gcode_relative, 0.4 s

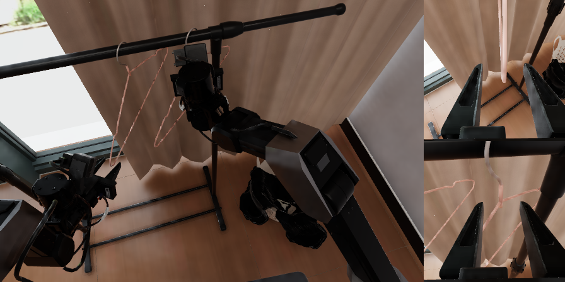R 572 -54 502, 98 -3 -19, -3 -100 1, 34. L 430 195 342, 82 -44 -37, -49 -87 -2, 39. Camera 75 3 1001, 49 -10 -87, -20 -98 0

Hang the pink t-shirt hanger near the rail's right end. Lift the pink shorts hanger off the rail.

T1 G91 G1 X23.6 Y0.4 Z-4.6 A0.0 B0.0 C0.1 S32.6
T2 G91 G1 X20.4 Y-11.5 Z-9.1 A0.0 B0.0 C0.0 S39.2
